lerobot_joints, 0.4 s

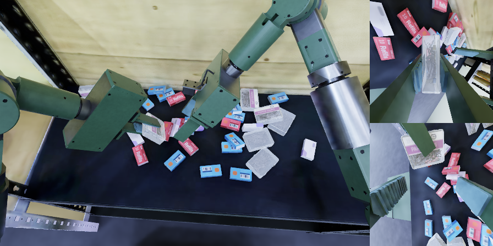R joints 144 -100 -108 -57 49 110 -42, 455 20 130, -28 53 -80, 92 -10 -39, 80. L joints -100 -101 118 -120 -19 103 -70, 445 98 121, 22 -57 -79, 46 -65 60, 20. Camera 233 -5 547, 47 6 -88, 6 -100 -3
{"right_j1.pos": 144.0, "right_j2.pos": -99.6, "right_j3.pos": -108.3, "right_j4.pos": -56.8, "right_j5.pos": 49.3, "right_j6.pos": 109.5, "right_j7.pos": -42.0, "right_grip.pos": 93, "left_j1.pos": -99.7, "left_j2.pos": -100.9, "left_j3.pos": 117.7, "left_j4.pos": -120.0, "left_j5.pos": -18.9, "left_j6.pos": 103.0, "left_j7.pos": -70.3, "left_grip.pos": 24}

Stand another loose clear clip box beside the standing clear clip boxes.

{"right_j1.pos": 145.6, "right_j2.pos": -96.7, "right_j3.pos": -112.9, "right_j4.pos": -65.4, "right_j5.pos": 33.1, "right_j6.pos": 115.1, "right_j7.pos": -15.3, "right_grip.pos": 93, "left_j1.pos": -108.3, "left_j2.pos": -104.0, "left_j3.pos": 121.5, "left_j4.pos": -111.9, "left_j5.pos": -1.5, "left_j6.pos": 117.7, "left_j7.pos": -93.7, "left_grip.pos": 0}
